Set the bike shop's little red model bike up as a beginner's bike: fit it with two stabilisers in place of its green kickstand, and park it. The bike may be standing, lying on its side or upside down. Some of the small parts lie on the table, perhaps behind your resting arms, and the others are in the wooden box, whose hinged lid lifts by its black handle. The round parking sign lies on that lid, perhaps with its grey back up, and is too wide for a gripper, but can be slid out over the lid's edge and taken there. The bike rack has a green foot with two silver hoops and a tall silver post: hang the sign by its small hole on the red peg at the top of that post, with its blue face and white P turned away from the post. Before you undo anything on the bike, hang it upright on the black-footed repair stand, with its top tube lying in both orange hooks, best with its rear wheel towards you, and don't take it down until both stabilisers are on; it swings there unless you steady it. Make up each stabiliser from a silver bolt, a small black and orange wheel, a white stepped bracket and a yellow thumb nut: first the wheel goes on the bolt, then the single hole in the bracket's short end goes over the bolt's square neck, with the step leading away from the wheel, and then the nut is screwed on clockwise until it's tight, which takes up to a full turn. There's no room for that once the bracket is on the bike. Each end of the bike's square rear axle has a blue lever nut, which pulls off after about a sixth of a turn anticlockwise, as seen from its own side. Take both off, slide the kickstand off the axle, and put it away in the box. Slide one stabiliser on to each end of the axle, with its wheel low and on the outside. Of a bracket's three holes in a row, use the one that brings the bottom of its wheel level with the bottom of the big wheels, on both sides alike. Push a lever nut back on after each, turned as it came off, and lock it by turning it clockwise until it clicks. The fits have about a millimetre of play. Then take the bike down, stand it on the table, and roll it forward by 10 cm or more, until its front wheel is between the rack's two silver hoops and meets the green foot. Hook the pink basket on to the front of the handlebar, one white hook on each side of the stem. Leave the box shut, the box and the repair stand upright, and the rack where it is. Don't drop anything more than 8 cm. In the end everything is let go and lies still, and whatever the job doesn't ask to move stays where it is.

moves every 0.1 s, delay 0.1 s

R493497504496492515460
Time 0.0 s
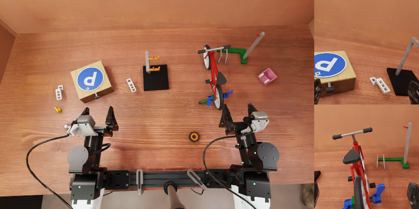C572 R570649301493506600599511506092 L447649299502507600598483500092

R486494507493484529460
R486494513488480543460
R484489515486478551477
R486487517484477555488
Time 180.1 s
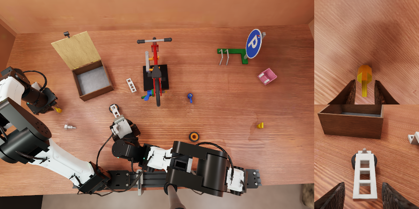C572 R458682297451534580586500552040 L383687311500600501571500571022

R500501504 L504511494
R500501504 L505509493
R500501504 L505509493
R500501503 L505509493
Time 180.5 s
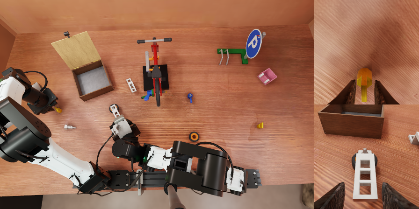C572 R458682297451535580585500552040 L383688311500600501571500571022

R500501502 L505508493
L504506494
L501503497
hold
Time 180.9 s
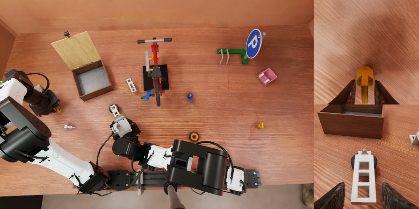C572 R458682298450535579585501553040 L384690309501600500570500571022

hold
hold
R501501500500501500477 L500500500500500501483
R501501500500501500477 L500500500500500501483
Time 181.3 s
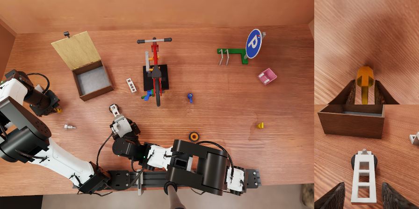C572 R458682298450535579585501553035 L384690309501600500570500572016

R501501500500501500488 L500499500500500500495
R501501500500501500495
R500499501497500498495 L500479506502498502500
R500497502494499496495 L500459512504496504500
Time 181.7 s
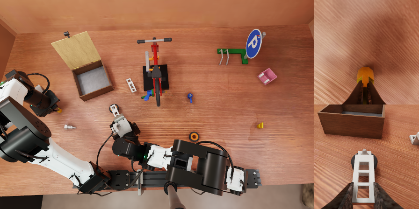C572 R457682298450535579585500553022 L384691309501600500569500572006

R501497501494498497505 L521451510504484502505
R503497500495499500500 L536446511506472502500
R503499499497499501500 L562454511505460502500
R503499499497499501500 L580469505503451500500
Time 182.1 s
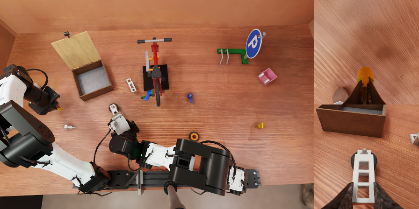C572 R457682298452540578585498553022 L392680309501600500556500583006

R503499499 L590480500501445498500
R503499499 L590482499501442497500
R503499499 L586481499501443498500
R502499498 L584481499501445498500
